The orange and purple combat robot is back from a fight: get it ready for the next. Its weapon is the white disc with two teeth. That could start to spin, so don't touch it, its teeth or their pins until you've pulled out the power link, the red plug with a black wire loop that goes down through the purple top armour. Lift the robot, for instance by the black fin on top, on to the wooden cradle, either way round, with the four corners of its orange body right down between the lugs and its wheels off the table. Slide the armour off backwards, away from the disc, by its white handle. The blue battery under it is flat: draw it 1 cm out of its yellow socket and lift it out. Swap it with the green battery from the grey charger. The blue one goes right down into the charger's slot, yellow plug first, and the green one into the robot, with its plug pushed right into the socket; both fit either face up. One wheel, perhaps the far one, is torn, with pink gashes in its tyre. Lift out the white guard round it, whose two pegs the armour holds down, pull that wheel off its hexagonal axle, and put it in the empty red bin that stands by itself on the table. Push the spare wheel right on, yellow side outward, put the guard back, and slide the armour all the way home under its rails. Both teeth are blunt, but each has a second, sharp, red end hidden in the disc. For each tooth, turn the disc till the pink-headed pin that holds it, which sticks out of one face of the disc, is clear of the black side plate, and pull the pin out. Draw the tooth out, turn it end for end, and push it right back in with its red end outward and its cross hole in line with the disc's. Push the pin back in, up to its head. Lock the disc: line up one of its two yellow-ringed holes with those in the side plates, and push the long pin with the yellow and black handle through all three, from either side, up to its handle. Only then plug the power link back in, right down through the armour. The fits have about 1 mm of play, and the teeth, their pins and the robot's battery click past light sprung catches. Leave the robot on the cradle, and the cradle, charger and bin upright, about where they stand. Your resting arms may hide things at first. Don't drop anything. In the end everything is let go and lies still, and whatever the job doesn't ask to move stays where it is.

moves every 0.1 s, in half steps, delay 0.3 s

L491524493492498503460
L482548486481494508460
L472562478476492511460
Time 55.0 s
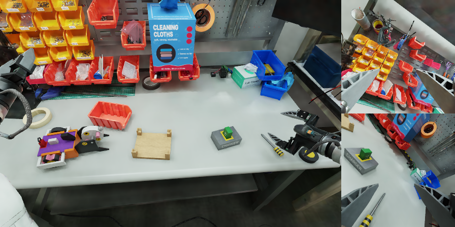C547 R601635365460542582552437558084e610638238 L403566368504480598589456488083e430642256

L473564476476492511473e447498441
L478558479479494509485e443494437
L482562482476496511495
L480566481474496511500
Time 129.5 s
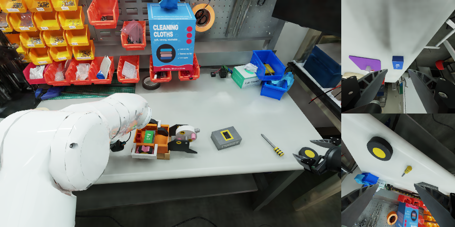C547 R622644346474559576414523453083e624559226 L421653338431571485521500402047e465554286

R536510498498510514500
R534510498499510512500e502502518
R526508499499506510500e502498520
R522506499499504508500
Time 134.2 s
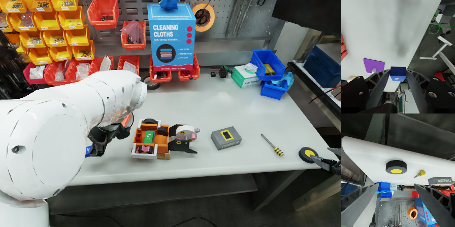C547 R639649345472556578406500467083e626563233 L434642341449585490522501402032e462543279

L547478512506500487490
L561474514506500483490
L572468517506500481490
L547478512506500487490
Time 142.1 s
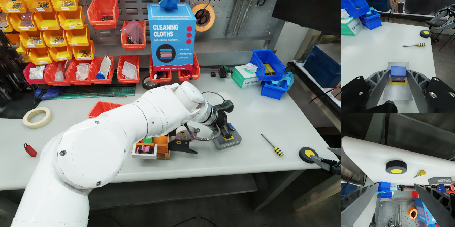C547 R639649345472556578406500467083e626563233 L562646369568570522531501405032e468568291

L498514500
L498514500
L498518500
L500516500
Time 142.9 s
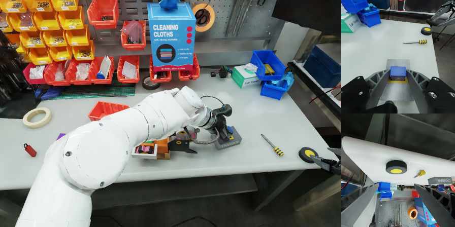C547 R639649345472556578406500467083e626563233 L562650368567570522531500405032e468570292

hold
hold
hold
L500502500500502500515
L500502500500500500515
L500500500500500500513
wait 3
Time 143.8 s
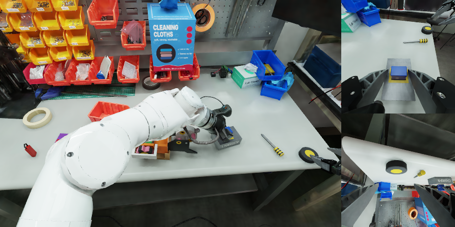C547 R639649345472556578406500467083e626563233 L561651368567571522531501405045e468570292

hold
L484476496
L471454490
L451430488501502504517
L444422481501506510517
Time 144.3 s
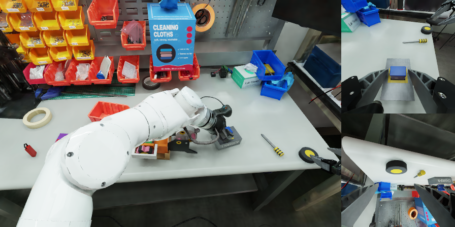C547 R639649345472556578406500467083e626563233 L561650368567571522530501405045e466568291

L426424481503508512509
L412438481502510514500
L412460481500508514500
L423472485501506510500
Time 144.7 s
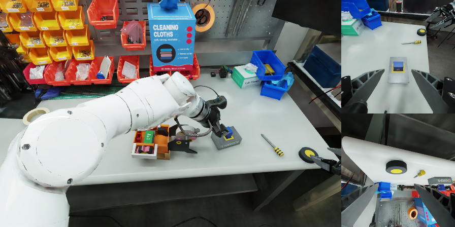C547 R639649345472556578406500467083e626563233 L549635365564574520526503404062e459557287

L430482483501506510500
L455490490499504506500
L455492488499504506500
L439492484501506508500
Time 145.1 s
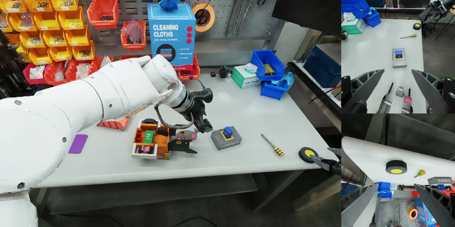C547 R639649345472556578406500467083e626563233 L533628361559579517521505402062e452549282

L425486487501506510500
L455494490499504506500
L455500490499504506500
L440502483499506510500
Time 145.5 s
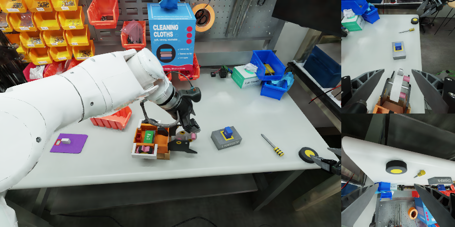C547 R639649345472556578406500467083e626563233 L522626358555582515517506402062e447545279

L423498485501506510500
L455500490501504506500e473498489
L453504490499504506500e473502491
L444506483499508506500
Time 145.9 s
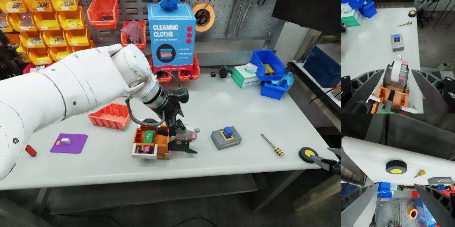C547 R639649345472556578406500467083e626563233 L511625356551585513512507401062e443543276

L426506483499506508500
L455504488499502506500
L455506488499504506500
L439510484499508508500
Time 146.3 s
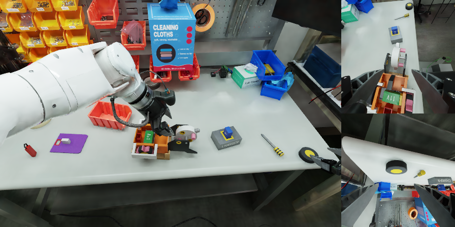C547 R639649345472556578406500467083e626563233 L500626354548587511508508401062e438542273

L423512485499506510500
L455508490499504506500
L457510489499504506500
L441516485499506508500
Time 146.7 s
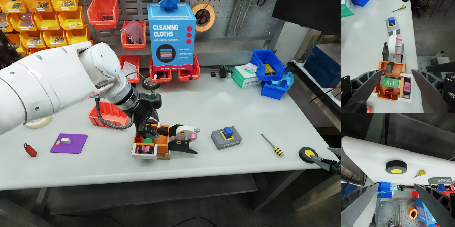C547 R639649345472556578406500467083e626563233 L488627351543590509503508400062e435541271

L433516484497506508500
L457512489497504506500
L466510494
L466512494500502504500
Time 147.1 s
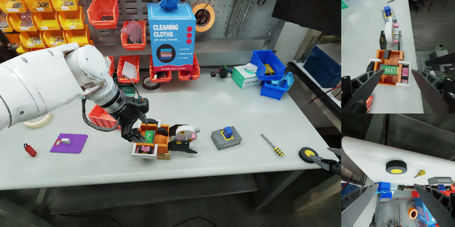C547 R639649345472556578406500467083e626563233 L478629348540592506499507400062e432541269

L467514492500504504500
L475512493
L479510493498502502500
L485508494
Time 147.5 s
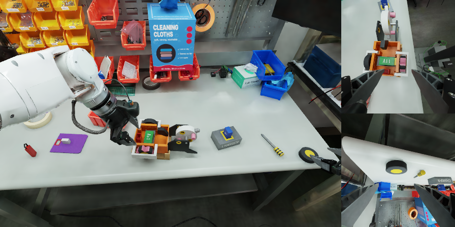C547 R639649345472556578406500467083e626563233 L472631348537593505496507400062e430542268

L486508496500502502500
L486508496
L487510494500500504500
L484510496
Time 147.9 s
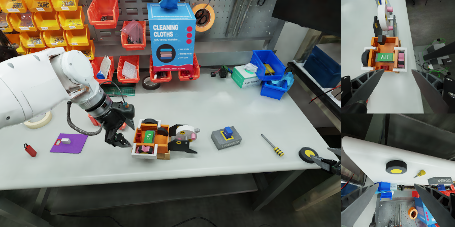C547 R639649345472556578406500467083e626563233 L469632347536593504495507400062e429542268

L490506497e490508499
L496502498e490508501
L502502496
L500504496
